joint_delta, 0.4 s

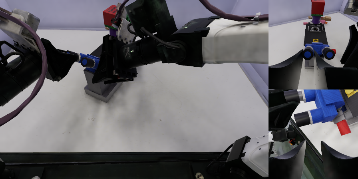R joints 49 82 58 -10 -18 37, 214 45 178, 29 79 -54, 48 -61 -64, 38. L joints -36 42 18 24 -6 -3, 267 137 215, 88 -48 1, -48 -88 4, 25. Camera -85 -25 483, 64 -4 -76, -3 -100 3

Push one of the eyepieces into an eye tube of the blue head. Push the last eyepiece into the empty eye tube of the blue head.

R500500500500500500499 L501512499511501500475
